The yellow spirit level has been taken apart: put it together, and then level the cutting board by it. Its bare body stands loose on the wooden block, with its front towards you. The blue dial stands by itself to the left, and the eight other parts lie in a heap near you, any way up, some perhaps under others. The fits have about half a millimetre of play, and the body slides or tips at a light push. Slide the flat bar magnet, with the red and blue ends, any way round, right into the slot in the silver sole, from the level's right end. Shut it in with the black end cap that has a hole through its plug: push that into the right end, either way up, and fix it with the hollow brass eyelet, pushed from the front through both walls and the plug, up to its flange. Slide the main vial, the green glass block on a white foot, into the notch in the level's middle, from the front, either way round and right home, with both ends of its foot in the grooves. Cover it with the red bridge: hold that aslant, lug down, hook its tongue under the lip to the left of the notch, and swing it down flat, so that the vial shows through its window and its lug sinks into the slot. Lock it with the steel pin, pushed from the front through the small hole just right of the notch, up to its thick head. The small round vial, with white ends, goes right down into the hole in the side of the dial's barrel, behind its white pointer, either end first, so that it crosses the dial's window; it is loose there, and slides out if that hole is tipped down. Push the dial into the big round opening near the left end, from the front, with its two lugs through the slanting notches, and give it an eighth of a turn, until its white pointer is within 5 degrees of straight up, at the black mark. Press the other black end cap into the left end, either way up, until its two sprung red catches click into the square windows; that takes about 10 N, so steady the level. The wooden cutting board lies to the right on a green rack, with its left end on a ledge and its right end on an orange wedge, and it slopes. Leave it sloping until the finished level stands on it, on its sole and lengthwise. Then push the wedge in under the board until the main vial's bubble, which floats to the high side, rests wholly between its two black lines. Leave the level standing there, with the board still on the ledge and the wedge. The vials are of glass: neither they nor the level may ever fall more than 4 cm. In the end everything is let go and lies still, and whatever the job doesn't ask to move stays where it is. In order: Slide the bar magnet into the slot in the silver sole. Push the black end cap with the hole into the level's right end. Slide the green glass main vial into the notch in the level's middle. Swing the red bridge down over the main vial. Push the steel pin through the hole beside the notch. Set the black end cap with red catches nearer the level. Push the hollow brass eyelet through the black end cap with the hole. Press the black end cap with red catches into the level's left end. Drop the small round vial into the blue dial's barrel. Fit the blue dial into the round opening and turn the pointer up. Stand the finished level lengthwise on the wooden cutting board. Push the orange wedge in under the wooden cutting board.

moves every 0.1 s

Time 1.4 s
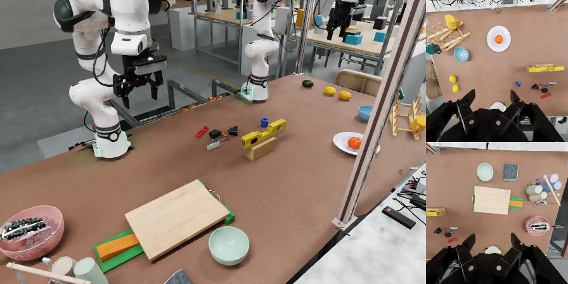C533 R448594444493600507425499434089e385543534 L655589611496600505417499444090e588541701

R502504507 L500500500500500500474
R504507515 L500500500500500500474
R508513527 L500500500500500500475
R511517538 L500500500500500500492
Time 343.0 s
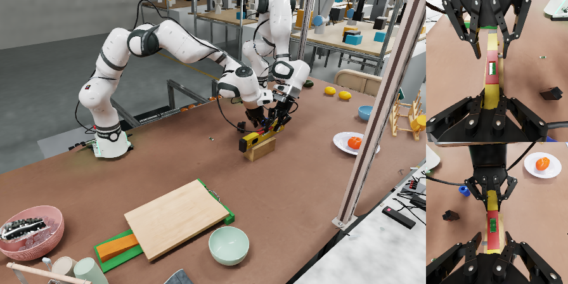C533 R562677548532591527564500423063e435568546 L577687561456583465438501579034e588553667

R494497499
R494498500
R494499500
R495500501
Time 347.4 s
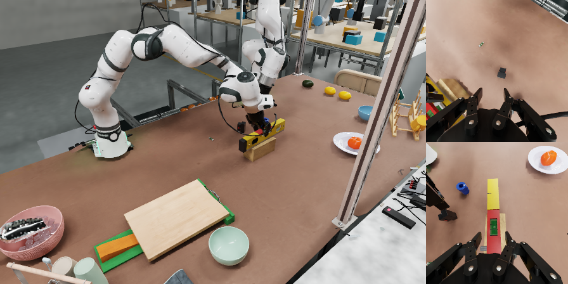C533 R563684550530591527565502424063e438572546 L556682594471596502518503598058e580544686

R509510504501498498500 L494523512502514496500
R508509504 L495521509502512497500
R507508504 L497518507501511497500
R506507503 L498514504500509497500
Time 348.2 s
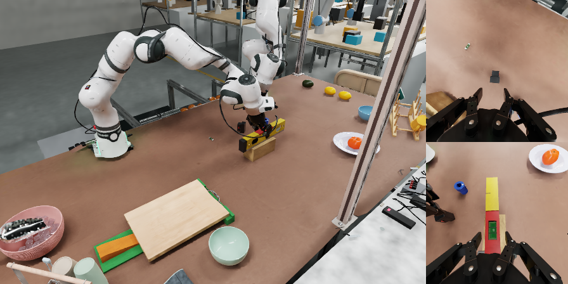C533 R564687551530591528565501424063e440574546 L552690599473596509531500595058e579546681

R506507503 L500511502500507498500
R505506502 L500508501499506498500
R505505502 L501506499499505498500
R504504502 L502504499499504498500
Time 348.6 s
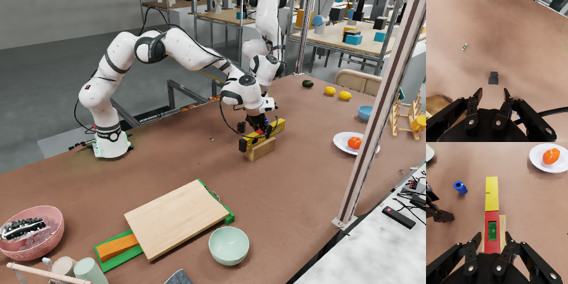C533 R565688551530591527565501424063e440575546 L551691599474596510534499594058e579546679

R504503502 L503503498499504498500
R504503502 L504503498499503498500
R504503502 L503503498499503498500
R503502501 L503502499
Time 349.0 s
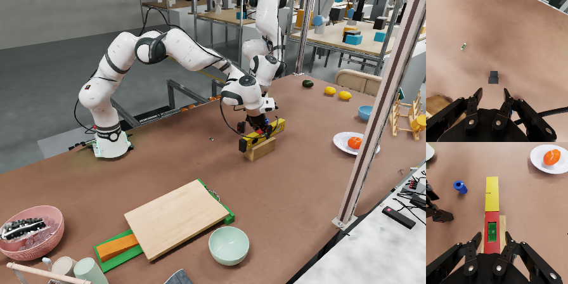C533 R565688551531591528566501425063e440575546 L551692599475596510536500593058e579546679

R502501501 L502502499
hold
hold
hold
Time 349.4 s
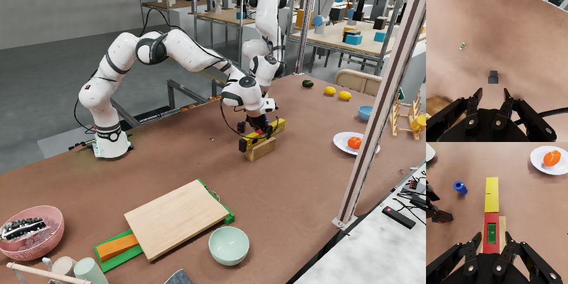C533 R566689551531591528566501425063e441576546 L552692599476597510537500593058e579547679

hold
hold
hold
hold
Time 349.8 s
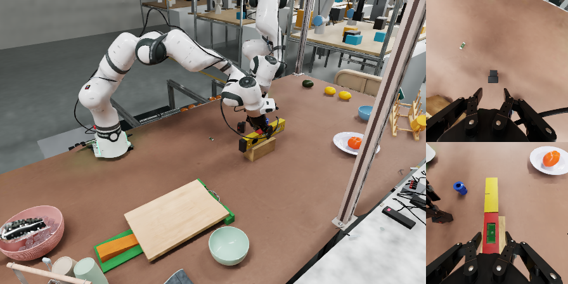C533 R566689551532590529566501425063e441576545 L552692599476597510536500593058e579547679

hold
R499500500500500500460 L497502500500500500492
R499500500500500500460 L495506501500500500492
R499500500500500500460 L490513502500500500493
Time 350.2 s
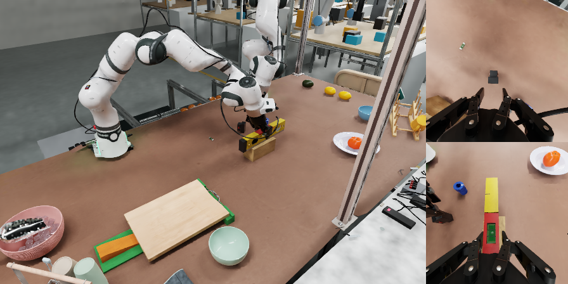C533 R566689551532590529566501425040e441576545 L551693599476597510537500593050e579547678

R499500500500500500460 L486520503
R499500499500500500467 L488518504
R499500499500500500467 L488520504
R499500499500500500467 L489518504
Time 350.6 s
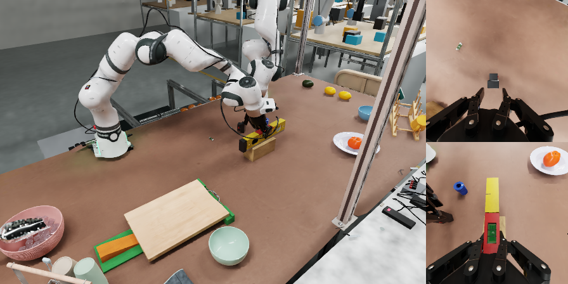C533 R566689551532590529566501425033e441576545 L549698600476597510538500592050e579549674

L490516503
L491514503
L492512503
L492511502
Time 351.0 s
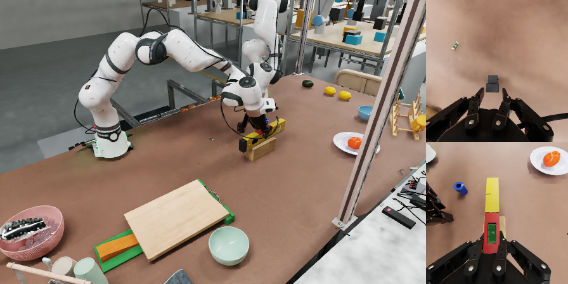C533 R566689551532590529566501425033e441576545 L547702600477597510538500592050e579550671

L493508502
L493508502
L493508502500497500500
L493507501500497500500
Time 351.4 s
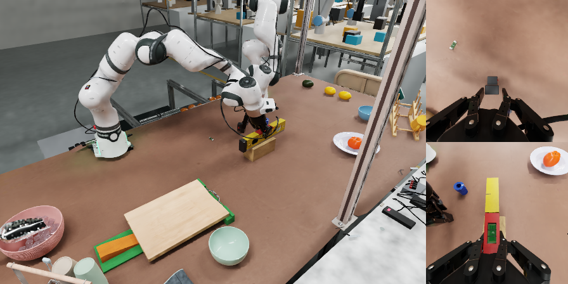C533 R566689551532590529566501425033e441576545 L547705601477597510539500592050e579551669

L494506501500497500500
L494504501501497501500
L495502501501497501500
L495500500500497501500
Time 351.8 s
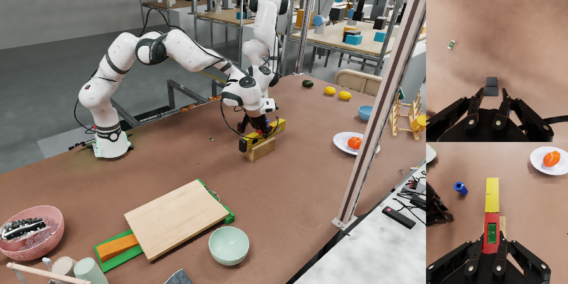C533 R566689551532590529566501425033e441576545 L546706601477597510538499592050e579552668

L495499500500497501500
L495499500500497501500
L495499500
L496499500
L498500500
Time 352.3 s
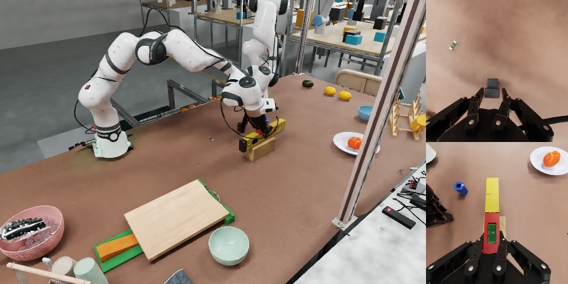C533 R566689551532590529566501425033e441576545 L545706601476596510537500593050e578552668

hold
hold
hold
hold
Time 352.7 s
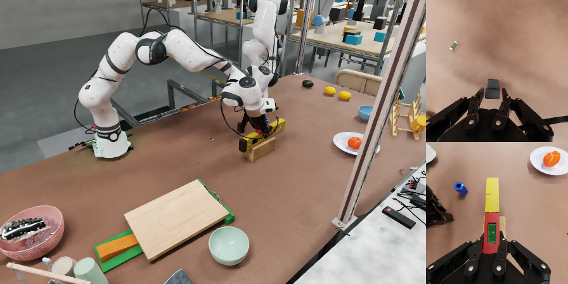C533 R566689551532590529566501425033e441576545 L545706601475596510536500593050e578552668

L501500500500500499460
L501500500500500499460
L500500500500500499460
L501500500500500500466
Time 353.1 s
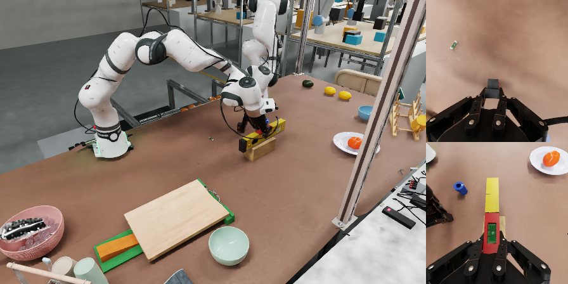C533 R566689551532590529566501425033e441576545 L545706601476597510536500593034e578552668

L501500501500500500466
L501500501500501500466
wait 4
L501498501
L501496501
L501488501
L501481501
L501470501
L501460501
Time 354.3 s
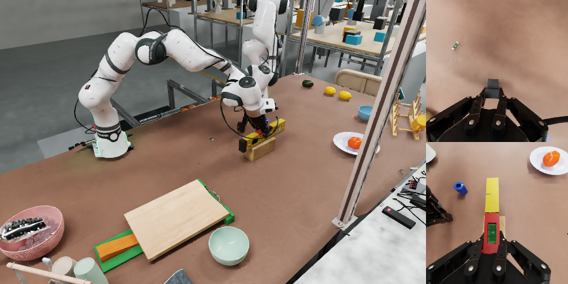C533 R566689551532590529566501425033e441576545 L545704600476597509536500593034e578551670

L501459502
L502462503
L503472505
L504482506
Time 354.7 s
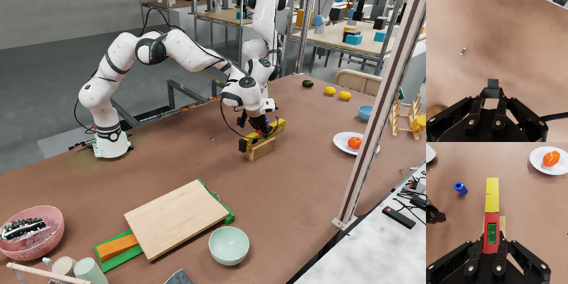C533 R566689551532590529566501425033e441576545 L544696599475596509537501593034e578548675

L505489507
L505493507
L505493508
L505493507
